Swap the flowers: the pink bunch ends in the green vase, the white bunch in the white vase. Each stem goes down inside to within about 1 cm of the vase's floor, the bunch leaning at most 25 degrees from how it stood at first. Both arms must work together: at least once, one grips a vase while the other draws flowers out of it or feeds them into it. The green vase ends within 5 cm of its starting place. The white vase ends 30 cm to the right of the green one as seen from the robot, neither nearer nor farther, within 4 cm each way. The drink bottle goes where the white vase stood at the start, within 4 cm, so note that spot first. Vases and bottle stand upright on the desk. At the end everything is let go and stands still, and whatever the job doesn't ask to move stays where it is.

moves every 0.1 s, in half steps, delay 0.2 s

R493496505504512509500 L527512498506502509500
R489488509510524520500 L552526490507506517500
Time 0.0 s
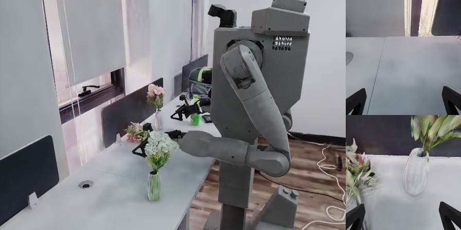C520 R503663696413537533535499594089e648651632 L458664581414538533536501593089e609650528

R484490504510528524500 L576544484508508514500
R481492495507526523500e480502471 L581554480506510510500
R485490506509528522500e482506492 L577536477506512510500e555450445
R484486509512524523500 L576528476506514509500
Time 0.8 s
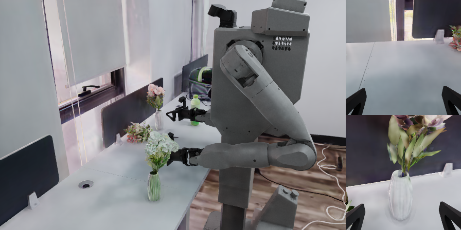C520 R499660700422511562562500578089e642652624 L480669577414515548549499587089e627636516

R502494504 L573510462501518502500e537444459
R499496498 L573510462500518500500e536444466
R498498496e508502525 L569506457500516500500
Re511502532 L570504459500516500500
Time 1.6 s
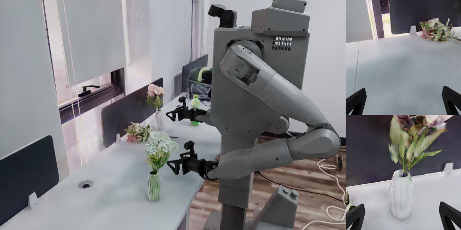C520 R498660699422511561562499579089e644653632 L503670564427510567568501574089e641620509

L559498396504500505500e538492610
Re508500519 L545496391506494504500e525492572
Re506500519 L522498399506488504500e511494528
L497500417503486503500
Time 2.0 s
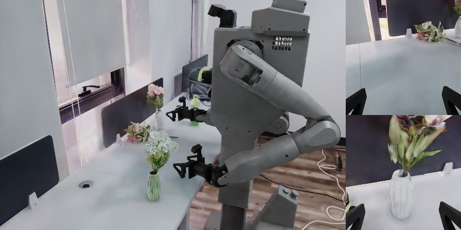C520 R499660699422511562562500578089e644653632 L511668553429506570570501571089e647620527

L486496432502490504500
L482492428502488506500
L481494426502488506500
L482496428502488504500
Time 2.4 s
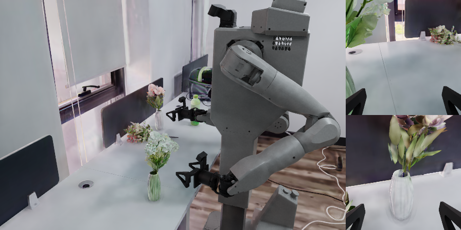C520 R498660699422511562562499579089e645653634 L511667536422502563563500578089e648620529

L486496456501492502500
L489496461502494504500e490512502
L488496460502494504500e487516505
L485496452502490504500
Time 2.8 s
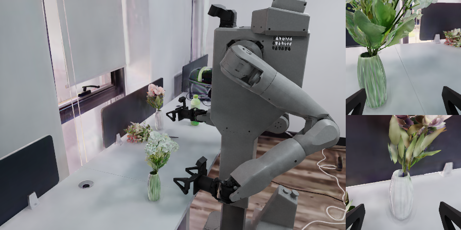C520 R499660699422511562562500578089e645653634 L508666524417499556556500583089e646621527

L492498471501494502500
L495500478502496499500
L495498476501496502500
L494498474e490512506
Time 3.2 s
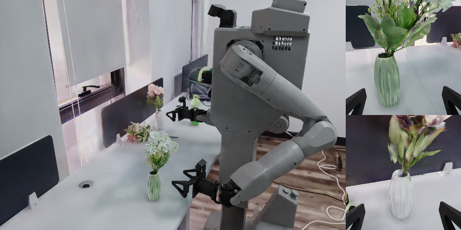C520 R499660699422511562562500578089e645653634 L506666518415497553553501585089e644624528

L494500474500496500500e490514508
L494498481
L496500484503498501500
L495500483
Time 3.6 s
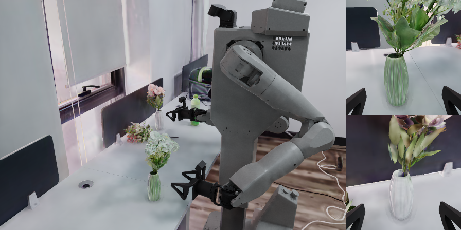C520 R499660699422511562562500578089e645653634 L505665514414496550550501586089e643626529

L495500483501498502500
L497498486e496506506
L499498492e496506506
L498498496
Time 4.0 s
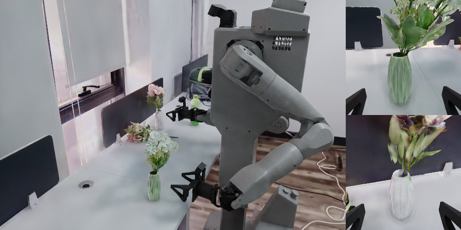C520 R499660699422511562562500578089e645653634 L505666512413495549549499587089e642626529

hold
hold
hold
hold
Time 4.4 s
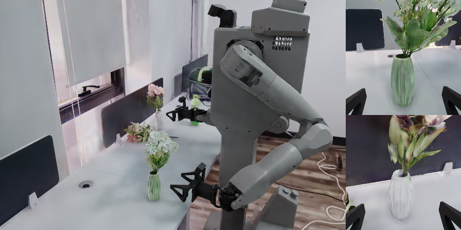C520 R499660699422511562562500578089e643653634 L504665511413494548548500588089e641627530

R476496516497512499500 L481486512496498506494
R452494530496526500500 L463472526491498515494
R430488535494532500500 L450460535491498521490
R427486532494530500500e381528494 L449458538494498522493
R435488537496522500500e401522523 L448466536494498517492
R441492546497514499500 L449472534493498516500e475520493
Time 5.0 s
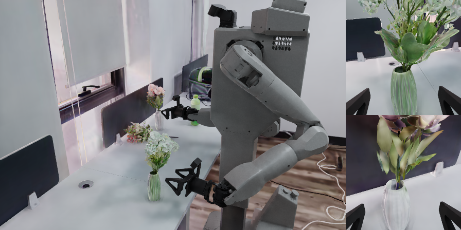C520 R491658706435513574575501566089e630657631 L498660515413489548547509588078e639631532

R467496537500510500500 L466480522497500510500e487508477
R479502532 L471488520
R478508526e480506532 L467490509496500502500
R477508529e479506539 L466492516
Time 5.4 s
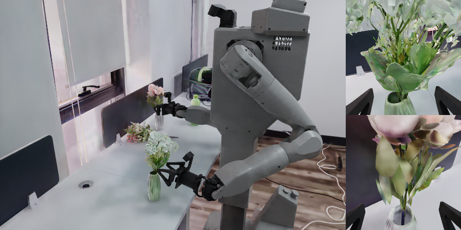C520 R481656713442514580581502558089e615660635 L490656522414483548546514588072e634635533

R486496525 L476492514e490504476
R490496519 L482494509e494498470
R490502517 L485496506
R490506517 L486496503
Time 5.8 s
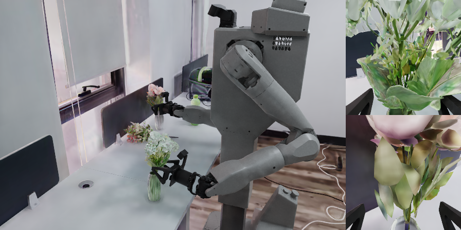C520 R477656717442514580581502559089e611661640 L484655525414483547545515588072e631637531

R490506517 L486496508
R491502515 L485494506e492500480
R491504515 L485496506e493500477
R492504516 L487496510
